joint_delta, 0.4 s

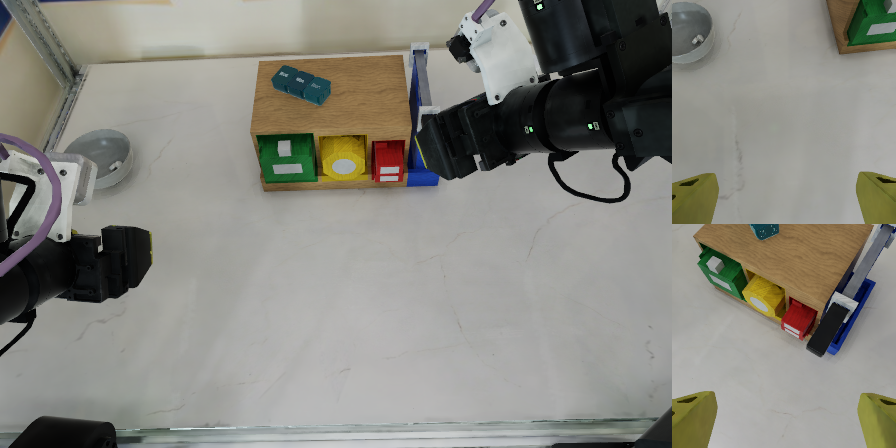R joints 34 75 72 -42 1 3, 309 -102 251, 59 39 -70, 52 -85 -3, 70. L joints -6 37 44 -52 0 1, 216 281 201, 70 -7 -71, -11 -99 -1, 69. Camera -41 14 619, 54 4 -84, -1 -100 -5

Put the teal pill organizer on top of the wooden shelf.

R506457501447530510501 L500500500500500500501
